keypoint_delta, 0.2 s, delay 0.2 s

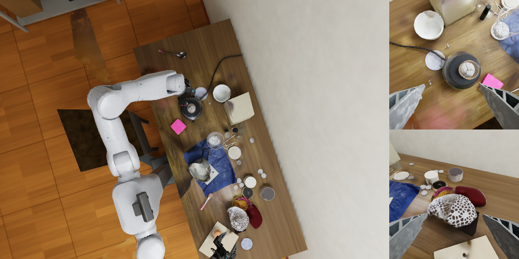R 206 1258 -557, 62 61 50, 63 0 -78, 82. L -44 1205 253, 25 97 -4, -15 0 -99, 81. Camera 1450, 0 100 5, 100 0 0

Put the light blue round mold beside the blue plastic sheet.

R522512479495516490489518486 L500501500498499495500499504
